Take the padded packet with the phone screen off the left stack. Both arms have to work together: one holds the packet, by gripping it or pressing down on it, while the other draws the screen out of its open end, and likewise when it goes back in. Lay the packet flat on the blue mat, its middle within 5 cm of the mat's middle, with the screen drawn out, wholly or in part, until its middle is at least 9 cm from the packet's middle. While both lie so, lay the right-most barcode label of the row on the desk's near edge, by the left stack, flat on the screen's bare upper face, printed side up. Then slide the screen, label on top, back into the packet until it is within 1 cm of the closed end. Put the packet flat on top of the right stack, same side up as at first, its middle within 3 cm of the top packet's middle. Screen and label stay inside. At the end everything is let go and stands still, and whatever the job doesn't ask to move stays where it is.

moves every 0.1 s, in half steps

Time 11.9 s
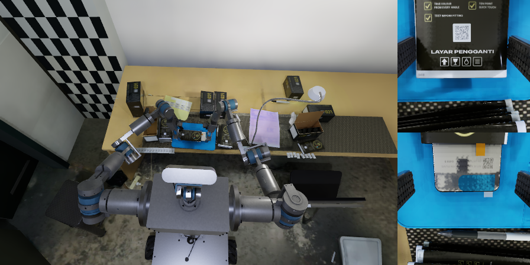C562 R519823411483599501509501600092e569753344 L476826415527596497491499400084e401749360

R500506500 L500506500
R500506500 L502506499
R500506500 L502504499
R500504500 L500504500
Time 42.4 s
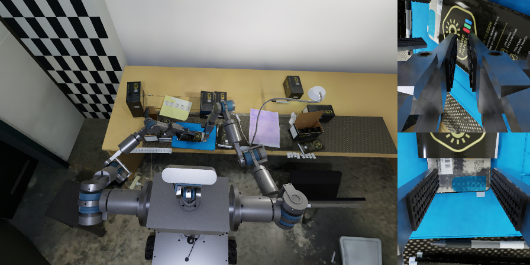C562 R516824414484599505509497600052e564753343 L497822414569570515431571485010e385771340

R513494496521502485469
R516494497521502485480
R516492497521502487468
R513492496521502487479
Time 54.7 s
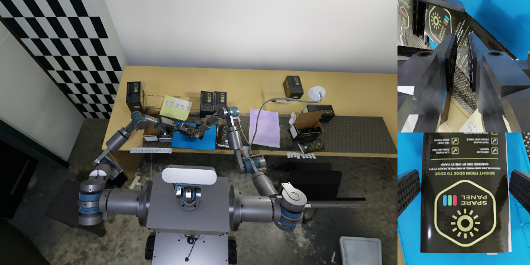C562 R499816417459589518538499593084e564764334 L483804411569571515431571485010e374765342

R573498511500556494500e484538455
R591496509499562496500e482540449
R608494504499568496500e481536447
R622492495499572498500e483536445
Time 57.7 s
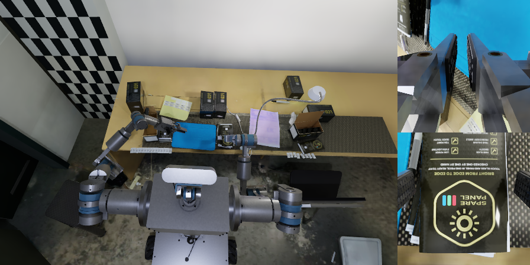C562 R555820409500587549600499501091e569786304 L483804411569571515431571485010e374765342

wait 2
R500484500
R500468500
R497458499
R494454494e515490533
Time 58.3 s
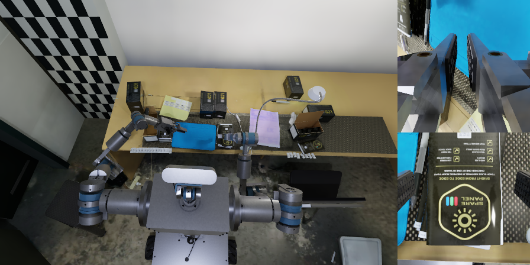C562 R555813409500587549600500501091e568784307 L483804411569571515431571485010e374765342

R490450488e519490534
R491448486
R494468494
R498492501
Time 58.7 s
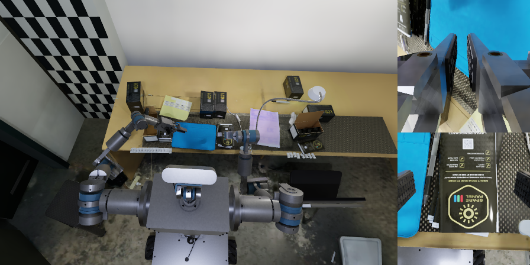C562 R554805407500587550600499501091e570782312 L483804411569571515431571485010e374765342

hold
hold
hold
hold
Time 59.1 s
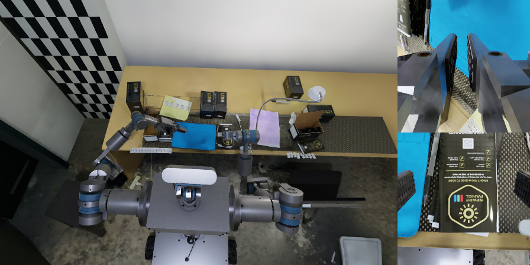C562 R554805407500587550600499501091e570782312 L483804411569571515431571485010e374765342

hold
hold
hold
hold
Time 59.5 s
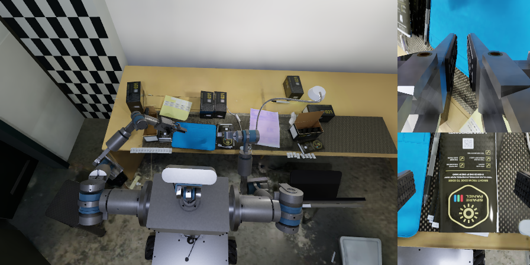C562 R554805407500587550600499501091e570782312 L483804411569571515431571485010e374765342

hold
hold
hold
hold
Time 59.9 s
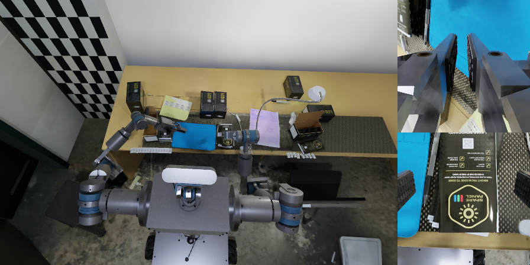C562 R554805407500587550600499501091e570782312 L483804411569571515431571485010e374765342

done
